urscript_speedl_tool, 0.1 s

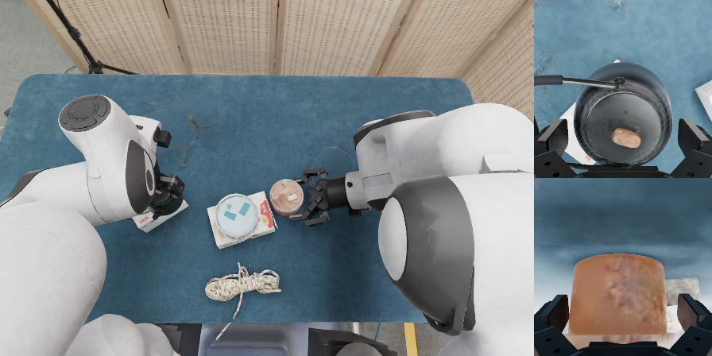R 78 814 243, -85 53 1, -1 0 -100, 85. L -243 713 238, 0 100 0, 98 0 -21, 85. Camera 850, 1 94 35, 100 -1 0

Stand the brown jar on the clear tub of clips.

speedl(in_tool([0.000, 0.001, 0.005, 0.00, 0.00, 0.00]), a=5) # right
rq_move(0) # right
speedl(in_tool([0.002, 0.003, 0.009, -0.03, 0.00, 0.00]), a=5) # left
rq_move(0) # left
